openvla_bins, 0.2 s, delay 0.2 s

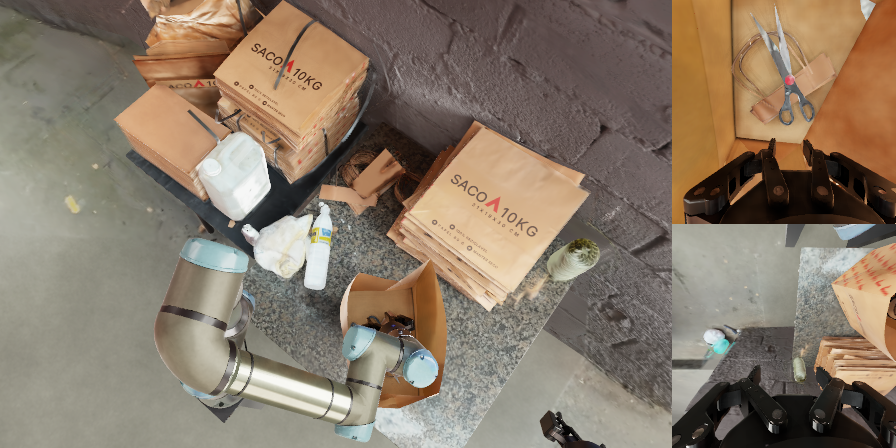R 451 388 994, 32 -6 95, -78 -59 23, 88. L 111 252 1402, -21 -15 97, -96 22 -17, 47. Camera 1499, 0 -35 -94

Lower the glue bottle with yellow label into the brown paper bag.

128 128 128 128 128 128 255 128 115 95 125 132 127 135
